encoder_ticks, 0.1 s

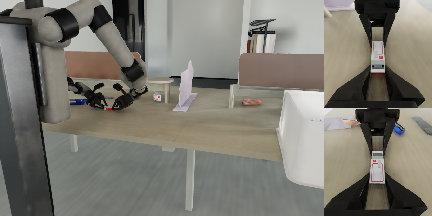R joints -22 25 -39 -74 2 -4 -60, 463 15 16, -5 82 -58, 100 6 0, 36. L joints -24 37 -42 -72 13 -13 -58, 460 91 14, 4 -82 -57, -100 -4 0, 34. Camera -676 -784 389, 88 39 -26, 40 -92 0
1801,2331,1608,1202,2076,2004,1368,36,1774,2471,1575,1232,2196,1895,1383,34

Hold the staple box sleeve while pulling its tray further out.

1800,2330,1606,1200,2077,2006,1367,33,1775,2474,1580,1237,2197,1888,1377,30
